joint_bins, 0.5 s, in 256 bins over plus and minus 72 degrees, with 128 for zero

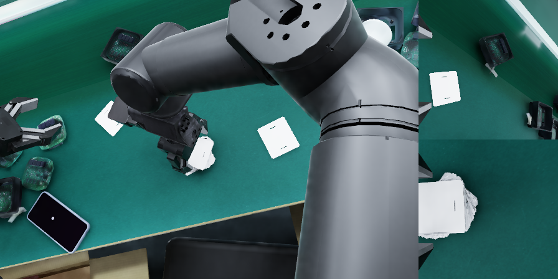R joints 91 -172 -66 -89 -112 62 -25, 329 11 48, -1 0 -100, 95 -32 -1, 77. L joints 27 45 20 -139 10 53 -40, 373 316 154, 59 -35 -73, -67 -72 -19, 74. Camera 156 -200 730, 27 25 -93, 7 -97 -24

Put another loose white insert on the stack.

127 169 130 114 98 111 99 185 78 162 64 154 105 97 102 177
